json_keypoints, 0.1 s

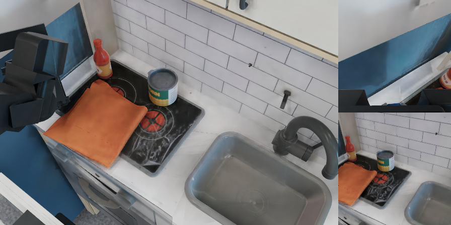R 293 152 121, 42 71 -56, 86 -52 -2, 22. Camera 113 -278 638, 46 33 -82, 58 -81 0
{"arm": {"points": [243.2, 66.1, 188.4, 275.2, 162.8, 121.5, 311.4, 140.9, 120.6]}}

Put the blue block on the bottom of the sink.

{"arm": {"points": [245.4, 65.0, 198.8, 281.9, 160.2, 133.5, 308.8, 144.5, 133.2]}}
